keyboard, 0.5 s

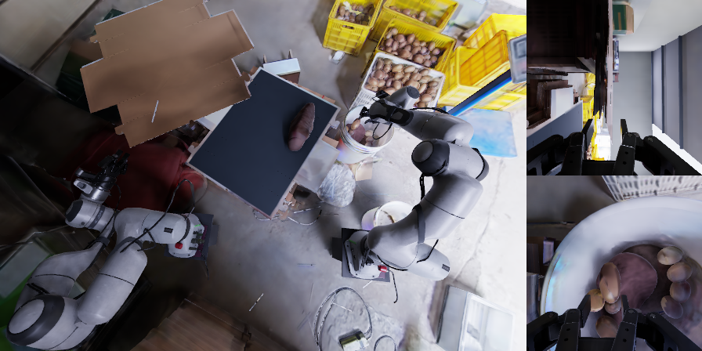R 576 1121 661, -18 97 19, 86 24 -46, 44. L -683 843 344, 44 -3 90, 0 -100 -3, 40. Camera 1466, -4 96 27, 100 4 0

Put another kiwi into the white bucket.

R> a6 f36 w6 L> x1
